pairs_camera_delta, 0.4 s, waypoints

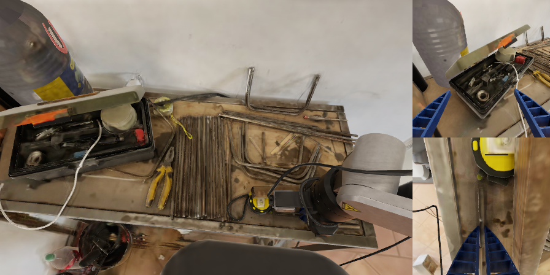R 253 199 583, 0 49 87, 9 -87 48, 7. L -496 60 441, 52 -58 62, 84 48 -26, 102. Camera 622, 0 -49 -87

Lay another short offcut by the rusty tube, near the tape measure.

R: position x=+0 y=+2 z=+2 rotation rx=+0.1 ry=-0.1 rz=+0.0 grip=+15
